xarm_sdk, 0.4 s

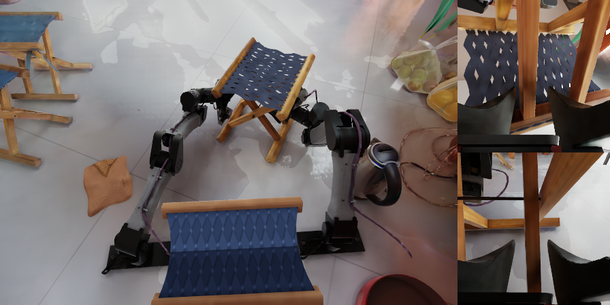R 531 -195 98, 60 79 12, 79 -61 6, 51. L 512 -52 247, -20 -96 21, 93 -25 -26, 51. Camera -141 16 850, 52 -2 -85, -6 -100 -2
right.set_servo_cartesian([531.0, -195.2, 97.9, 27.3, -82.3, -154.5])
right.set_gripper_position(499)
left.set_servo_cartesian([512.0, -51.8, 247.0, -49.9, 70.5, -153.3])
left.set_gripper_position(497)

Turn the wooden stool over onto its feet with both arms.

right.set_servo_cartesian([529.9, -194.0, 100.6, 30.3, -81.8, -156.5])
right.set_gripper_position(507)
left.set_servo_cartesian([503.2, -52.3, 243.1, -51.3, 74.7, -156.4])
left.set_gripper_position(508)
